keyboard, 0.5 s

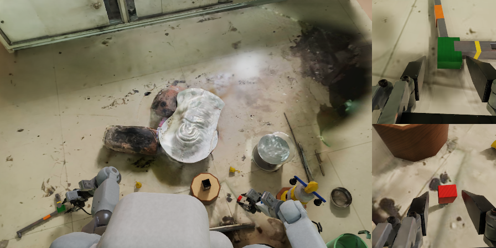R 272 1402 321, -50 79 36, 59 0 81, 41. L -550 1465 290, -77 54 -34, -40 0 91, 48. Camera 1476, 1 89 45, 100 -2 0

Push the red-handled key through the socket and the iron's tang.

R> a1 f1 x1 L> a2 s1 x48
